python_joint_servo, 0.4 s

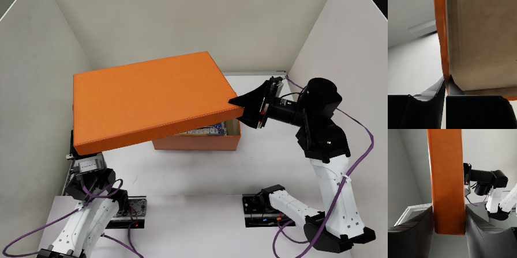R joints 15 56 86 -37 -50 94, 160 -104 493, 42 91 -7, -17 0 -99, 38. L joints -13 29 23 81 0 31, 145 295 501, 29 -6 96, 31 -94 -15, 3. Camera -165 4 933, 51 -1 -86, -2 -100 0
right.servo_j([0.270, 0.979, 1.498, -0.641, -0.867, 1.635])
right.gripper.move(0.038)
left.servo_j([-0.219, 0.507, 0.397, 1.408, 0.006, 0.543])
left.gripper.move(0.003)

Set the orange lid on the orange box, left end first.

right.servo_j([0.278, 0.977, 1.515, -0.640, -0.849, 1.627])
right.gripper.move(0.000)
left.servo_j([-0.218, 0.507, 0.397, 1.394, 0.004, 0.540])
left.gripper.move(0.000)
